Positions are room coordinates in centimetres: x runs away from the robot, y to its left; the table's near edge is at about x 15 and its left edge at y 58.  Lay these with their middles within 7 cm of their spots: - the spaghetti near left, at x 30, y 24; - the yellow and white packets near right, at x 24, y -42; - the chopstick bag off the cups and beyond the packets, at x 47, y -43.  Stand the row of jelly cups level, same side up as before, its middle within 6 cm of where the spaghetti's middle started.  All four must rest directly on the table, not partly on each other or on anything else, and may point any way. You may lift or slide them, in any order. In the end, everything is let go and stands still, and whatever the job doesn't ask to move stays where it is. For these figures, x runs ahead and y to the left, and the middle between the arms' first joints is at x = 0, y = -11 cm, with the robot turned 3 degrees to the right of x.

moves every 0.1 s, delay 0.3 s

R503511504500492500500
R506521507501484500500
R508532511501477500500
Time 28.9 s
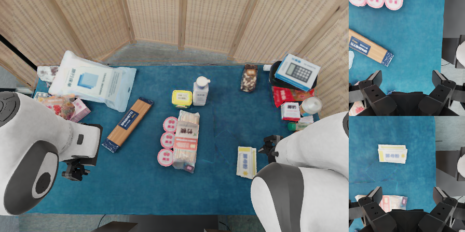C568 R563647269498600498490498400085e554562153 L437648279500600498496498400085e429562162

R510540511500474499500
R510543512500473499500
R510543512499472499500
R510542512500472499500
R511541512500472499500
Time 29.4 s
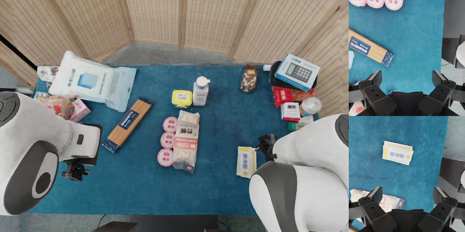C568 R565654272499600500511500401085e555560157 L437648279500600498496498400085e429562162

R510540512500472499500
R510540512500471499500
R510541512500471499500
R510542512500471499500
R511543512499472499500
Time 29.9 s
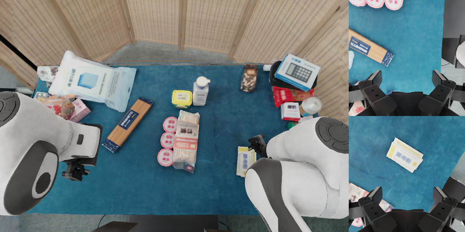C568 R568668277499600500543501410085e559557168 L437648279500600498496498400085e429562162

R511544512499472499500
R511544513499471498500
R512544513499471498500
R512544514499471498500
R512543514499472498500
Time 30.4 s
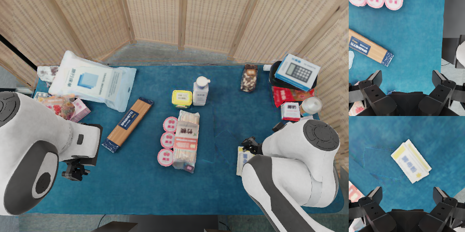C568 R571681281499600501571502430085e562554182 L437648279500600498496498400085e429562162

R511542515499472499500
R510541515498472499500
R510542515498473499500
R510542516499475499500
R508533512499482499500
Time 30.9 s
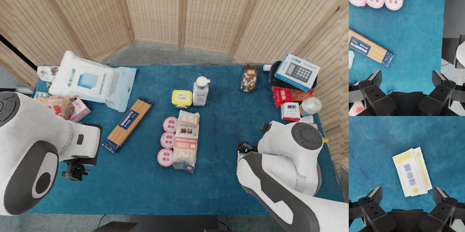C568 R575695285500600501591501459085e562555198 L437648279500600498496498400085e429562162

R508532511499489499500
R506529510499494499500
R504527509500497500500
R503525508
R503523507
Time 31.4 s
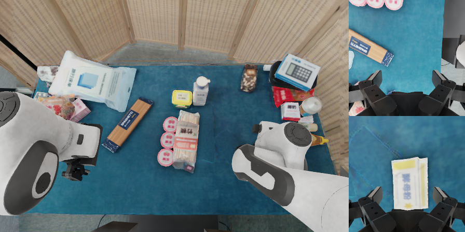C568 R578706288500600500598500482085e559558214 L437648279500600498496498400085e429562162

R504520506499498499500
R505517505
R505516505
R505516505
R505516504
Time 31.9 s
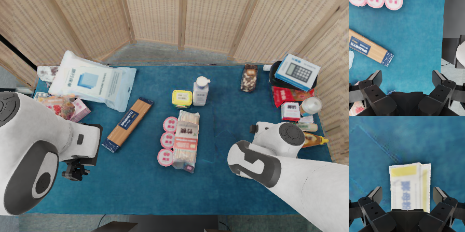C568 R578713290500600500599500484085e558561222 L437648279500600498496498400085e429562162

R504513503
R503510502
R502507502
R502506502
R502505502
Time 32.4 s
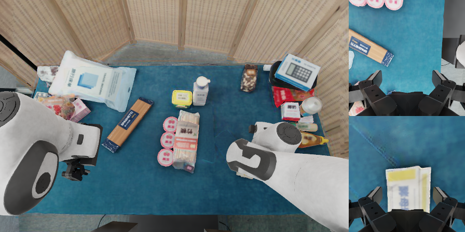C568 R579716291501600500599499484085e557563226 L437648279500600498496498400085e429562162

R502505501
R501504501
R501502501
hold
hold
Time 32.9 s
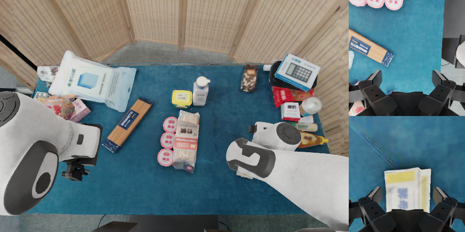C568 R579717291500600500599500485085e557564228 L437648279500600498496498400085e429562162

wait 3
R500500500
R500501502500499501500
R500502502
R501503501
R501503500
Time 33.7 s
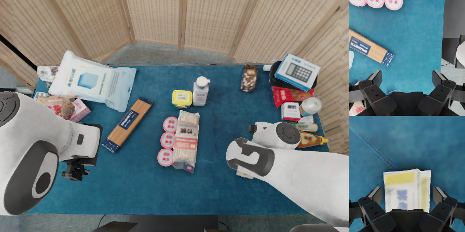C568 R579718292500600500599500485085e558564229 L437648279500600498496498400085e429562162

R500503500
R500503501
R500502501
hold
hold
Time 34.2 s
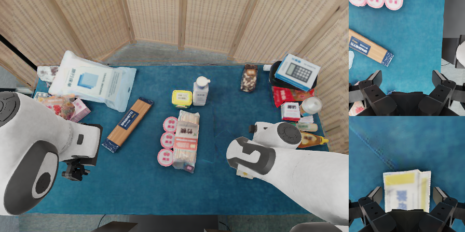C568 R580718292500600500599500486085e558564229 L437648279500600498496498400085e429562162

hold
hold
hold
R500501500
R500503500
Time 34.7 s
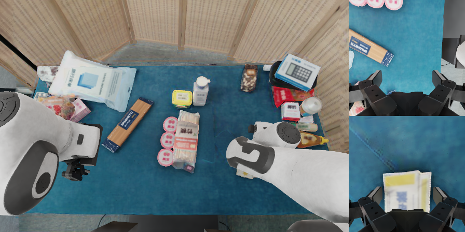C568 R580719292500600500599500486085e558565230 L437648279500600498496498400085e429562162

R500505500
R500506499
R500505500
R500503500
hold
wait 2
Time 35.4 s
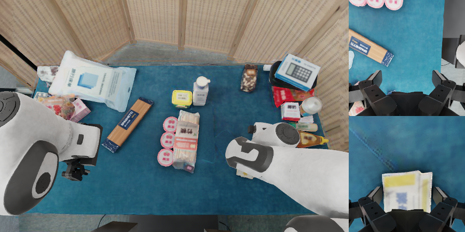C568 R580720292500600500599500486085e558566231 L437648279500600498496498400085e429562162

hold
R500500500500500500460
R500500500500500500460
R500500500500500500460
R500499498500500500460
R500500496499500499460
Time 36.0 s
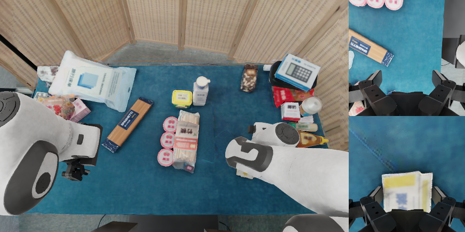C568 R580720292500600500599500486077e558566231 L437648279500600498496498400085e429562162

R500500497499500500460
R500500497499500500460
R500500497
R500500497
R500500497
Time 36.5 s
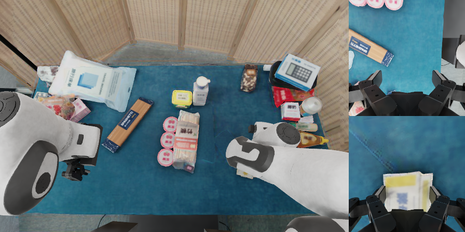C568 R580720293500600500599500486070e558565230 L437648279500600498496498400085e429562162

R500500497
R500490497
R500481497
R498466488500501500490
R495451481500504500490
R491454467501510501490
R488461456501515501490
R487474459501514502490
R487484455501515502490
R488490454501517501490
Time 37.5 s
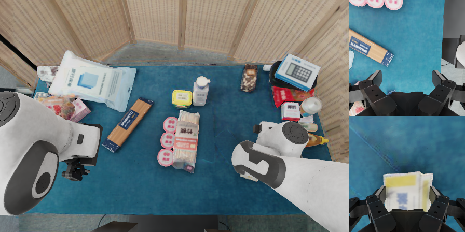C568 R582711288502600499598498482070e559561221 L437648279500600498496498400085e429562162

R490492460501515501490
R492499461502515501490
R494503466503515501490
R496504474504512500490
R497509482503508500490
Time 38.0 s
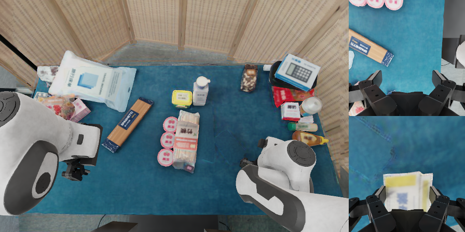C568 R579708272500600497593498464070e562556206 L437648279500600498496498400085e429562162

R498511489503505500490
R499513494503503500490
R500512497502503499490
R500512500
R500512502
